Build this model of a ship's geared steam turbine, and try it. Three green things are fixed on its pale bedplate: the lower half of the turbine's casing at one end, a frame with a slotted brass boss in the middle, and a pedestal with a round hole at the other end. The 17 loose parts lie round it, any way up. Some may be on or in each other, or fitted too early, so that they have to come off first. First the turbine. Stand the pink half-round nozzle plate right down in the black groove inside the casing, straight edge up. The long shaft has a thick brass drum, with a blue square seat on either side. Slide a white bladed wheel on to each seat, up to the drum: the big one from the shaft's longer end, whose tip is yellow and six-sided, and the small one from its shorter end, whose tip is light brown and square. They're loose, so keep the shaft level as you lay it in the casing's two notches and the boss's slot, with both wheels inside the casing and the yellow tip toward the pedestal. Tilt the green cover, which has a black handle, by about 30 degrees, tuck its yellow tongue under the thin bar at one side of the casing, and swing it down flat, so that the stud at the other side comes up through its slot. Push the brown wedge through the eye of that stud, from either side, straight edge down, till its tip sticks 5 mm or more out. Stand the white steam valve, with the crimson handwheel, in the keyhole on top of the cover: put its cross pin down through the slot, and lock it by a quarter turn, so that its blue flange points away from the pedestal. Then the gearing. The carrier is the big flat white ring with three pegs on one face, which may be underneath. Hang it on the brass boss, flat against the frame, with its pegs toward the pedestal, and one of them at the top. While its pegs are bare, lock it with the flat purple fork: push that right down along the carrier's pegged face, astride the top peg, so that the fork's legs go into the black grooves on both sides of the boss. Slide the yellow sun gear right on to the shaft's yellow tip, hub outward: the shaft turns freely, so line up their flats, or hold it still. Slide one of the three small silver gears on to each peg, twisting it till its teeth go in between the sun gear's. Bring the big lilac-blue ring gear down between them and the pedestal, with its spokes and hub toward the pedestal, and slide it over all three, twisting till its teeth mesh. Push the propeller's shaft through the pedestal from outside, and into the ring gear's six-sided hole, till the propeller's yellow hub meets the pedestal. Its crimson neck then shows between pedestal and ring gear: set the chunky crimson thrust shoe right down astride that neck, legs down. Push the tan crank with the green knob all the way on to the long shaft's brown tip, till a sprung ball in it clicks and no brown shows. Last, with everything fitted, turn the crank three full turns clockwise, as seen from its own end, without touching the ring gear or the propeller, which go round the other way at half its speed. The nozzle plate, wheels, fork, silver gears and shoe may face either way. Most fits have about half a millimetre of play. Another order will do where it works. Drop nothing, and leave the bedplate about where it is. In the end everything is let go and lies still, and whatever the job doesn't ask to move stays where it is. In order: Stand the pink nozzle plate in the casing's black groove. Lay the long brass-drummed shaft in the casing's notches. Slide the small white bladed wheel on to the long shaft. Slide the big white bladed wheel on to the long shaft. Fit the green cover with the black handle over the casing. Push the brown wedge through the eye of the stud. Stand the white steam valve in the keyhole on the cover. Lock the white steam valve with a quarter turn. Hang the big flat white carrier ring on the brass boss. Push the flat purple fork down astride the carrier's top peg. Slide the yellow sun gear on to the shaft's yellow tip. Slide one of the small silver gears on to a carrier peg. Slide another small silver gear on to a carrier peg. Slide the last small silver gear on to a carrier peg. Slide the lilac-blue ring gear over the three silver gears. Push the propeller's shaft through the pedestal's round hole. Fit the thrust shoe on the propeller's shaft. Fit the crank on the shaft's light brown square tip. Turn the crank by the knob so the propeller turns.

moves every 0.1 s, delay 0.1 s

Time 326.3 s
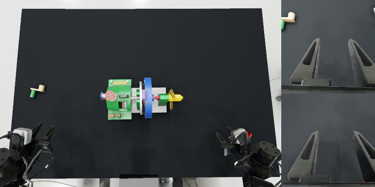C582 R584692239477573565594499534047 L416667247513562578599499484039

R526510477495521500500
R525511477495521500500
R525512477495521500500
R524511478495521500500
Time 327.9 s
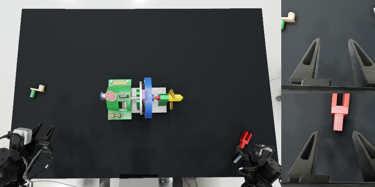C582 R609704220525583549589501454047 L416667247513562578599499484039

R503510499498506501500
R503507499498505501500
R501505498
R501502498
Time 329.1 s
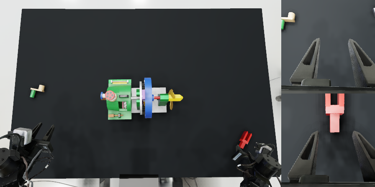C582 R610706220528585545585500448044 L416667247513562578599499484039

R501506501500500500491
R501507501
R501507502
R500506502
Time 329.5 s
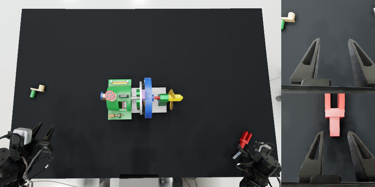C582 R611708221528584546585500448033 L416667247513562578599499484039

R500507502
R501507503
R501507501
R500504500
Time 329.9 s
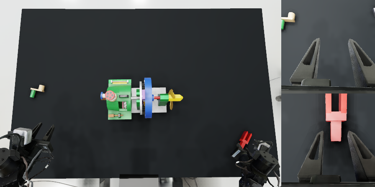C582 R611710222528584546585500448033 L416667247513562578599499484039

hold
hold
hold
R500500500500499500468
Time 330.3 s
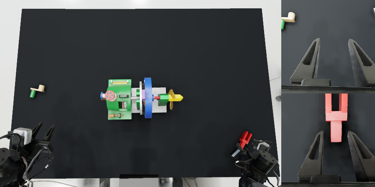C582 R611711222528585546585500448033 L416667247513562578599499484039

R500500500500500500468
R501500499500500500482
R500500500500499500488
R500500500500500500488
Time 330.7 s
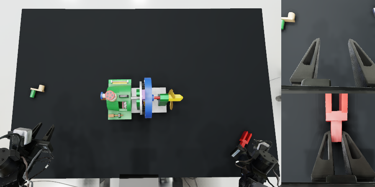C582 R611711222528585546585500448014 L416667247513562578599499484039

R500500500500500500488
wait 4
R501488501 L493506505502501500533
R502476502501500499490 L486512509503501500533
R500471502500502502490 L475521512503500500521
R498472504500504504490 L472526513
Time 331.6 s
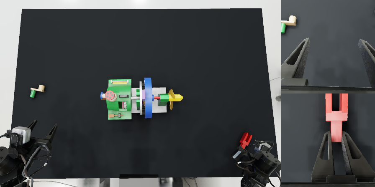C582 R610708221525587543585501447014 L414669249515558580598500482070

R497477503498505505490 L471527511501499499500
R492479504497505507490 L473527512
R487479507496505508490 L471528513501499499500
R484479508496504508490 L471529514501500498500
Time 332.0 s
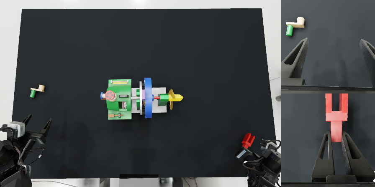C582 R608700221520591537580506441014 L404677255515555582598501481072

R480479510496503509490 L471531513501500498500
R478480510496504510490 L471530515501499498500
R477481511496504510490 L472530515501500498500
R476482511495504509490 L473530516501500498500
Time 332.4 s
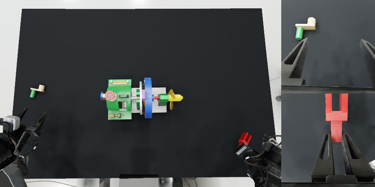C582 R600693223510595529574513434014 L394686261517551584598502480072

R475482512495504510490 L472530516501500498500
R473482513495503510490 L473529517502501499500
R471482513494504511490 L476529518
R468482514494504512490 L479529519501501498500
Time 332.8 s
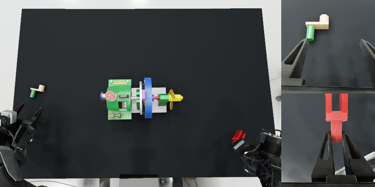C582 R591686227499598521566517426014 L384696267518549585598501478072

R473485513495503510490 L485522517502501498500
R472485513495503510490 L492518515
R470484513494504511490 L497515515501501500500
R471485513495503510490 L498510515
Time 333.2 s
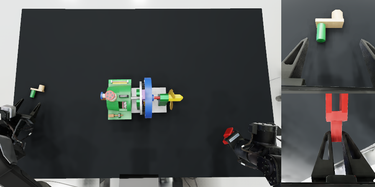C582 R580680231485598513557519420014 L379703272520547586597500478072

R471486514495504511490 L498506509
R468485515494504512490 L499502505
R472487514495504510490 L500500503
R471487514495504510490 L500499503
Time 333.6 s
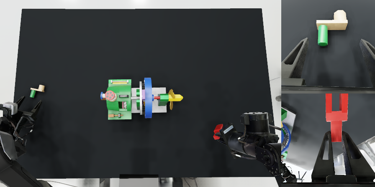C582 R569675236472596508547521414014 L378705275520547586597500477072

R468486515494505511490 L500499502
R470487515495503510490 L500499502
R470489515495503510490
R469488516494505511490
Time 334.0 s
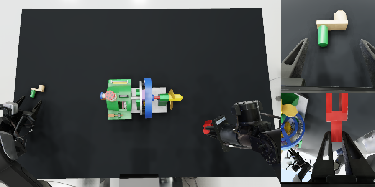C582 R559670241461592504539520410014 L378705275520547586597500477072

R471489515495504510490
R471490516495504510490
R468490517494505511490
R471491517495505510490
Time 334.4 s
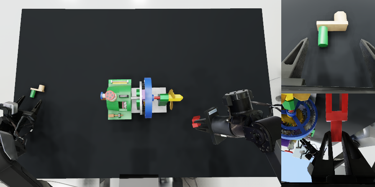C582 R546665248447585500528517405014 L378705275520547586597501477072

R471493517494504510490
R470493519494505511490
R472494519495505510490
R472496520495504510490
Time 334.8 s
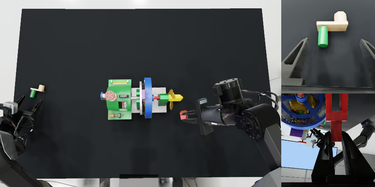C582 R535662254435576497518512402014 L378705275520546586597501477072

R470496522495505512490
R473498520495505510490
R476502520495504509490
R477502521496504509490
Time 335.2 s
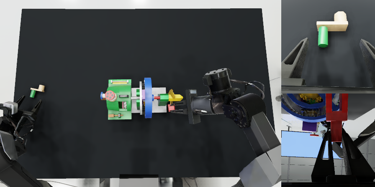C582 R526661261426567497510507401014 L378705275520546586597501477072

R480503520496504508490
R486505516497503507490
R491505514498503505490
R494505512498503503490
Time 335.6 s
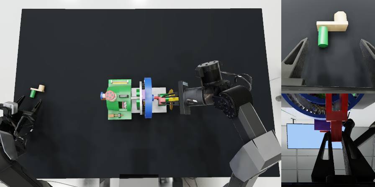C582 R518663269419558498504501400014 L378705275520546586597501477072

R496503509499502503490
R497503508
R499504506499501502490
R499504506
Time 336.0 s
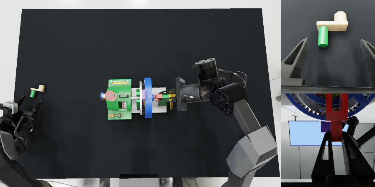C582 R516664272416555498502500400014 L378705275520546586597501477072

R499504505499501501490
R500504503
R501505501
R501502501
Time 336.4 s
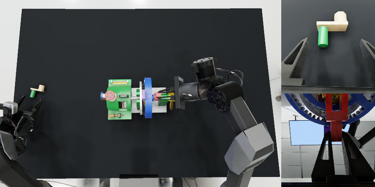C582 R515667273416554498501498400014 L378705275520546586597501477072

R501498500
R501497500
R501496501
R501496501
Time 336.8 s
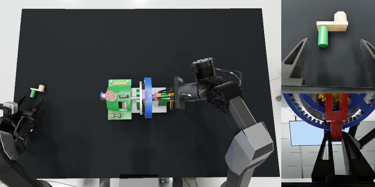C582 R515668273416554498501498400014 L378705275520546586597501477072

R501497500
R501498500
R501498500
hold
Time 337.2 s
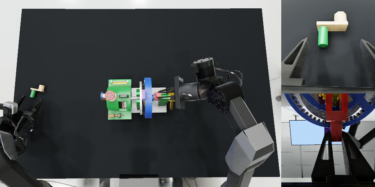C582 R516667273416554498501499400014 L378705275520546586597501477072

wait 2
R501501500501500500490
hold
R501503500
R500504501
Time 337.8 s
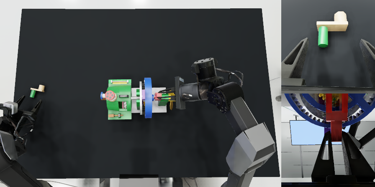C582 R516667273416554499501499400014 L378705275520546586597501477072

R500506500
R500506500
R500506500
R500506500
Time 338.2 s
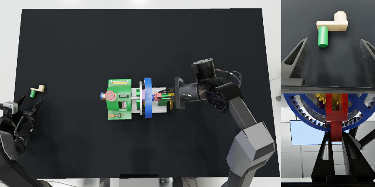C582 R516669273416554499501498400014 L378705275520546586597501477072

R500507500
R501508500
R501507500
R500507500
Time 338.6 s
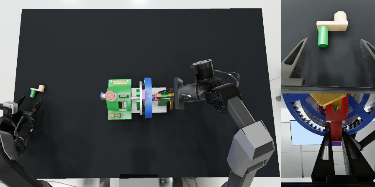C582 R516671273416554499501498400014 L378705275520546586597501477072

R500508500
R500507500
R500508500
R500508500
